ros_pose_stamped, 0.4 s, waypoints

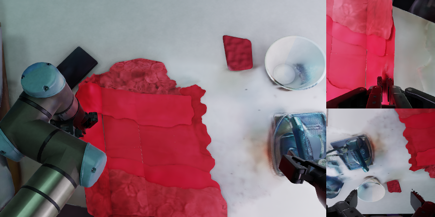R 371 -299 423, 47 -2 -88, 3 100 -1, 88. L 379 245 147, -14 -2 -99, -36 93 4, 9. Camera 270 -24 994, 25 5 -97, 19 -98 0
right_pose: {position: {x: 0.3710, y: -0.2991, z: 0.4225}, orientation: {x: 0.012, y: 0.970, z: -0.007, w: 0.241}}
right_gripper: {position: 0.0876}
left_pose: {position: {x: 0.3787, y: 0.2451, z: 0.1468}, orientation: {x: 0.186, y: -0.980, z: -0.005, w: 0.070}}
left_gripper: {position: 0.0090}

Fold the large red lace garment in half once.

left_pose: {position: {x: 0.4059, y: 0.1756, z: 0.2128}, orientation: {x: 0.184, y: -0.980, z: -0.014, w: 0.073}}
left_gripper: {position: 0.0000}
